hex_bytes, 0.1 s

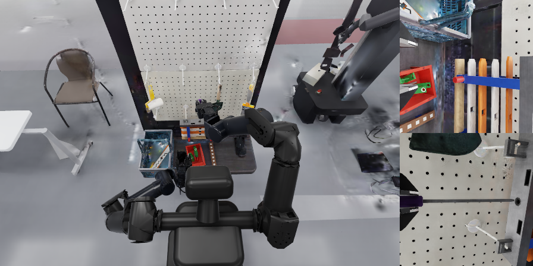R -6 806 752, -24 38 89, -97 0 -26, 15. L -107 1108 590, -4 50 87, 100 0 5, 47. Camera 1342, -1 82 57, 100 1 0

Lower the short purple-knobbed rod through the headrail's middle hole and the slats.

81F7FE80B800800800E408008008008008008008C8
